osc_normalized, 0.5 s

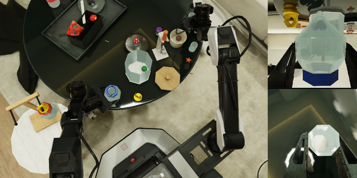R 538 -654 25, 66 -39 -64, -50 -86 0, 31. L 423 -88 96, 1 -82 -57, 100 2 0, 66. Camera 167 -18 992, 23 -17 -96, -59 -81 0

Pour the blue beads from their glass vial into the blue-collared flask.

[0.009, 0.004, 0.003, 0.003, -0.012, 0.006, 0.02, 0.000, 0.000, 0.000, 0.000, 0.000, 0.000, -0.02]
